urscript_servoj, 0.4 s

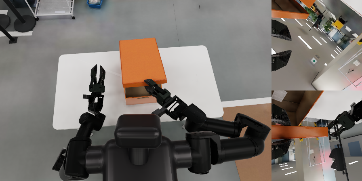R joints -17 -77 59 -155 28 36 1, 396 -65 294, 75 62 -23, 28 1 96, 33. L joints 12 28 -16 -112 153 -4 -21, 540 213 253, 97 -10 24, -11 69 71, 28. Camera -6 9 1218, 36 -2 -93, -5 -100 0
servoj([-0.3011, -1.3391, 1.0213, -2.7101, 0.4947, 0.6348, 0.0203]) # right
rq_move(165) # right
servoj([0.2155, 0.4813, -0.2717, -1.9602, 2.6633, -0.0713, -0.3668]) # left
rq_move(180) # left

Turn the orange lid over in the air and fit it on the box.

servoj([-0.2991, -1.3407, 1.0220, -2.7101, 0.4947, 0.6343, 0.0166]) # right
rq_move(255) # right
servoj([0.2229, 0.5739, -0.2954, -2.1023, 2.4832, -0.3047, -0.1865]) # left
rq_move(178) # left
